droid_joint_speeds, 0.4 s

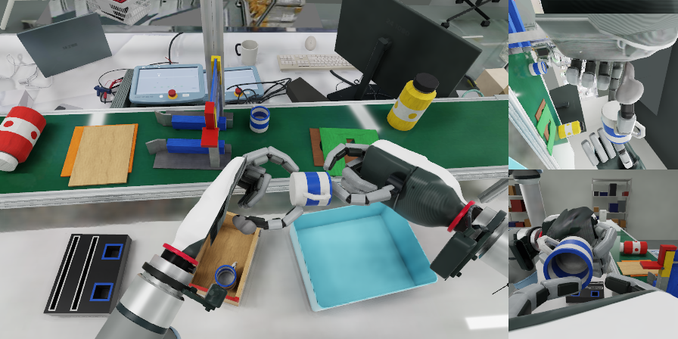R joints 33 -99 124 -8 -294 -208, 443 -150 418, -1 100 0, 100 1 1, 23, tips -26 100 206, -24 141 209, -33 93 138, -54 91 136, -77 93 132. L joints -5 -122 -108 -184 320 -118, 416 -77 419, 3 -100 1, 96 3 26, 53, tips 5 92 203, 6 165 203, 21 107 130, 41 110 127, 63 116 119. Camera 182 11 825, 56 -6 -83, -4 -100 5

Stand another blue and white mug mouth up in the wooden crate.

[-0.02, 0.04, 0.00, -0.04, -0.02, -0.01, 0.72, 0.000, 0.000, 0.000, 0.000, 0.000, 0.000, 0.000, 0.000, 0.000, 0.000, 0.000, 0.000, 0.000, 0.000, 0.000, 0.00, 0.00, 0.00, 0.00, 0.00, 0.00, 1.00, 0.000, 0.000, 0.000, 0.000, 0.000, 0.000, 0.000, 0.000, 0.000, 0.000, 0.000, 0.000, 0.000, 0.000, 0.000]
